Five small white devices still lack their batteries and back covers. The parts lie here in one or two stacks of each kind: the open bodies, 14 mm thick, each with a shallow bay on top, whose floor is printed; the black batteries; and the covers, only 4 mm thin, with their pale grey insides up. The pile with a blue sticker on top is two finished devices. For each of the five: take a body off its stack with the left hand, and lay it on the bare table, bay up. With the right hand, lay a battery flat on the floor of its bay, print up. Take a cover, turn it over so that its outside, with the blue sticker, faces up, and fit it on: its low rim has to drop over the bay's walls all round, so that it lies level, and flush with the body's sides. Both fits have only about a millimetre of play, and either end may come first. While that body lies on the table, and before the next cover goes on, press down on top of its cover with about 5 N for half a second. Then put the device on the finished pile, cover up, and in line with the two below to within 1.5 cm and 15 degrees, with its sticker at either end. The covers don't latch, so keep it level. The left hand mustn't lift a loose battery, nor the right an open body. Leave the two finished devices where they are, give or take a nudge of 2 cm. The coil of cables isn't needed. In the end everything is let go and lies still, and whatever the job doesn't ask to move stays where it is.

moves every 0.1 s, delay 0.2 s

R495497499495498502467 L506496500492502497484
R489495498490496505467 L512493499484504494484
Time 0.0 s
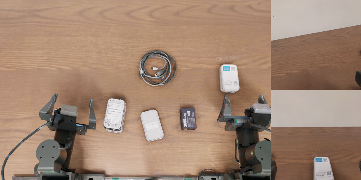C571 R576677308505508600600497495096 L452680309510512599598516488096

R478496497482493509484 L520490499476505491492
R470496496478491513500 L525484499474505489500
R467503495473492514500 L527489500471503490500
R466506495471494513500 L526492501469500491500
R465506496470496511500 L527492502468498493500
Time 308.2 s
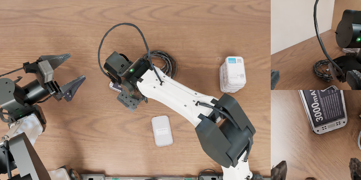C571 R502707314498599511573493568074 L456667329582501557557498418075

R534494445494543513500
R532498447494542513500
R522511463495531510500
R512522477497521507500
R508525488496512502500
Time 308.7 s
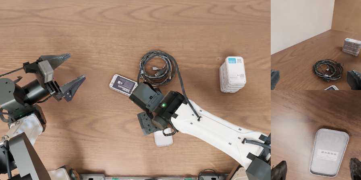C571 R516706293491599509597506525074 L456667329582501557557498418075

R509522488495507498500
R507517492495503497500
R506514493496502498500
R505509494
R504506495
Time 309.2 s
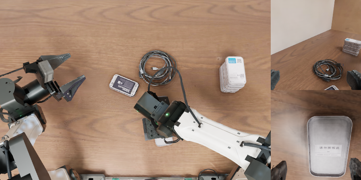C571 R518714290493600506599506515074 L456667329582501557557498418075

R504505495
R504505495
R504505495
R504505495
R503503496
R502501498
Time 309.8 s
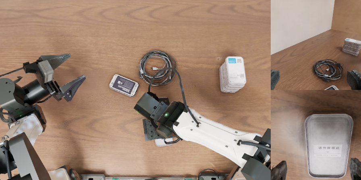C571 R518715289494600505599506514074 L456667329582501557557498418075

R500499500
R500498501
R499497501
R499497501
R500497501
R499498501
R499498501
hold
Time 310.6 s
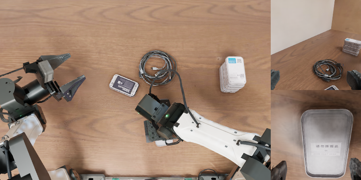C571 R519716289493600504599506514074 L456667329582501557557498418075

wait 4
R503507499498499497500
R505515497496498494500
R507519495495498493500
R508522494494498492500
R507518495495498493500
R506515496496498494500
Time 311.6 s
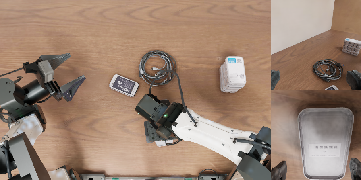C571 R519718288496600501599503514074 L456667329582501557557498418075

R505511497497498496500
R504509498498498496500
R504508498498498497500
R503508498498498497500
R503508498498498497500
R503508498498498497500
R503506498498499497500
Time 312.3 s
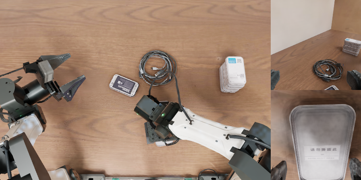C571 R520720288499600499599501514074 L456667329582501557557498418075

R502503499
hold
hold
hold
hold
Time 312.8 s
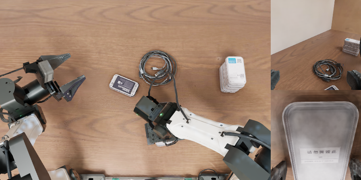C571 R521722287501600498599499515074 L456667329582501557557498418075

R499500500500500500480
R499500501500500500480
R499500501500500500490
R499500500500500500495
R499500501500500500495
R499500501500500500495
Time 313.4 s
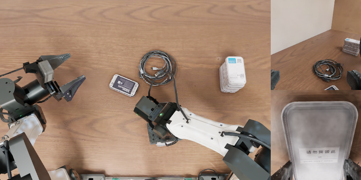C571 R521722287502600498599499515059 L456667329582501557557498418075

R496493503502500503505
R494486504504500505500
R492479506506500508500
R490471508508500510500
R492462510507500518500
R495459511505499524500
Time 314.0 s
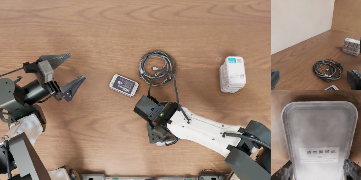C571 R520719288498600501599502515059 L456667329582501557557498418075

R499461511504496534500
R501466508504492539500
R502470504507487541500
R499470501511483541500
R497469499516480540500
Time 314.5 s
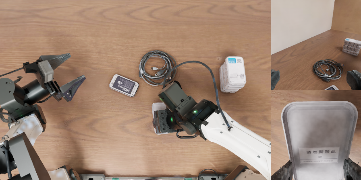C571 R520705297457590511590541517059 L456667329582501557557498418075

R496467497519478539500
R496466496524477536500
R497466495527476534500
R498466493530476530500 L515500494500506500500
R499467492532476527500 L530500488500511500500
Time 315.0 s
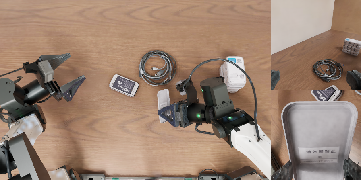C571 R521695304419554522557567548059 L456667329582501557557498418075

R500472491532476523500 L550500479500519500500
R502476490532477520500 L562499472501524500500
R503478490533478516500 L567499469501527500500
R504480490533479513500 L568500468499527499500
R501483491530481509500 L567500468498527499500
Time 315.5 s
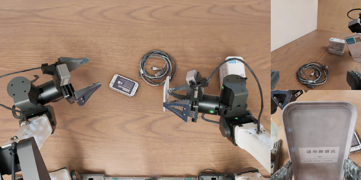C571 R521681310403514518522539589059 L475667322593501537537500407075

R499486491526483505500 L565501469497526499500
R489488493516487503500 L558503477497520500500
R481486496512491501500 L552502485497515500500
R485492496505495500500 L541499497500507500500
R492494497504498501500 L534497505503502500500
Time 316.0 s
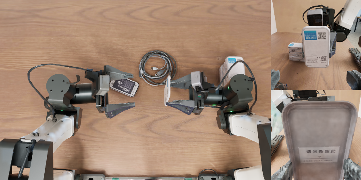C571 R519675310400501503503506600059 L501668308600501502502496400075

R498493499504500501500 L521497508
R498495499 L511497509503498499500
R498497499 L506497508503499499500
R498497499 L505498506
R499496500 L505497505
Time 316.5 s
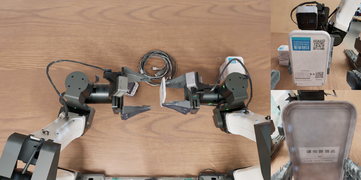C571 R517674309400501500500502600059 L508668308600501501501497400075

R500497501 L505497504
R500497501 L504497503
R500497501 L502498502
R500497500 L501499501
R500497500
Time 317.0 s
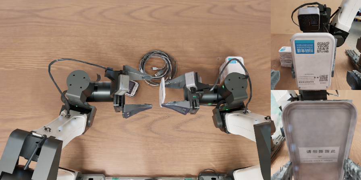C571 R516674309400501500500503600059 L509668309600500500500498400075

R500497500
hold
hold
hold
hold
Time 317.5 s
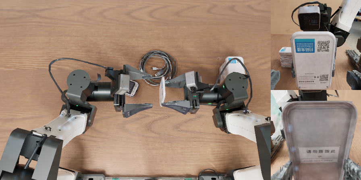C571 R516673309400501500500502600059 L509667309600500500500499400075

L508500500499500500500
L516501501498500500500
L519501501
L516501503
L510501504498498501500
L507501504498498501500
L503501503
